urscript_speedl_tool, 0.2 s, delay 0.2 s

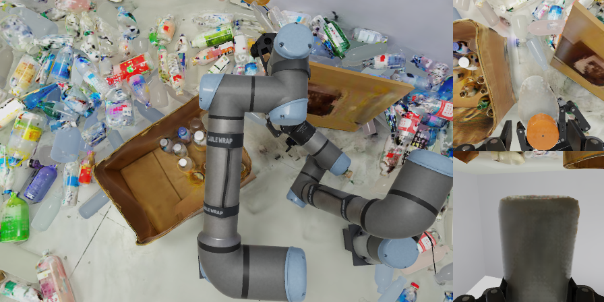R 140 1040 314, -76 -10 64, -65 0 -76, 55. L 136 924 314, 0 100 0, 90 0 43, 61. Camera 1550, 0 99 15, 100 0 0

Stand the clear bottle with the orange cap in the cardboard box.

speedl(in_tool([0.005, 0.000, 0.000, 0.00, 0.00, 0.00]), a=5) # right
rq_move(212) # right
speedl(in_tool([0.000, 0.000, 0.000, 0.00, 0.00, 0.00]), a=5) # left
rq_move(192) # left
